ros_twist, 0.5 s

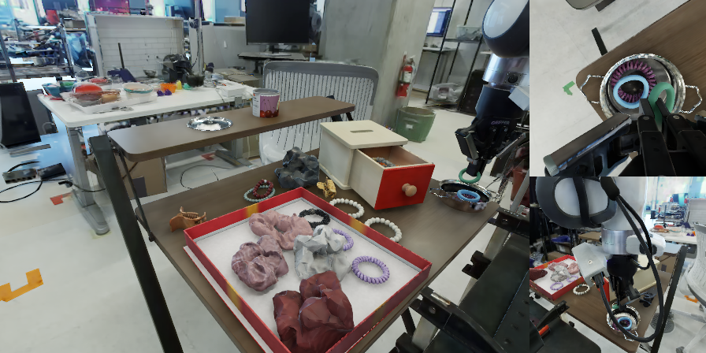R 456 -257 82, 0 1 -100, 47 88 1, 8. Camera 278 428 336, 69 -55 -46, -61 -79 4

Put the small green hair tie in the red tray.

twist: {linear: {x: 0.001, y: 0.001, z: 0.001}, angular: {x: 0.00, y: 0.00, z: 0.00}}
gripper: {position: 0.000}
